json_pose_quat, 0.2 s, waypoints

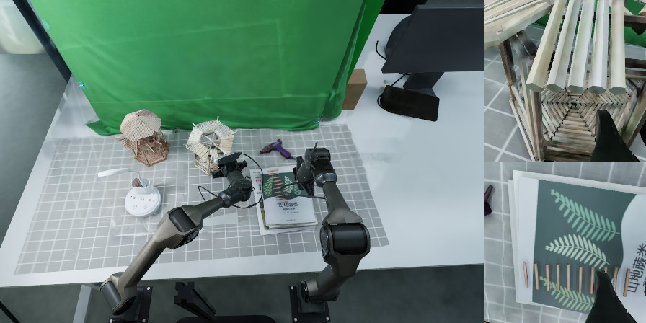R 357 -288 140, 14 1 -99, -97 -19 -14, 30. L 500 -7 70, 84 34 -43, 38 -93 1, 27. Camera -111 -49 1025, 54 -3 -84, -2 -100 2
{"right": {"position": [0.357, -0.288, 0.140], "rotation": [0.050, -0.769, 0.636, -0.051], "gripper": 0.030}, "left": {"position": [0.500, -0.007, 0.070], "rotation": [0.099, -0.829, -0.163, -0.526], "gripper": 0.027}}

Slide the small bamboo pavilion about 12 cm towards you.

{"right": {"position": [0.358, -0.288, 0.139], "rotation": [0.048, -0.769, 0.636, -0.051]}, "left": {"rotation": [0.098, -0.829, -0.163, -0.526], "gripper": 0.016}}
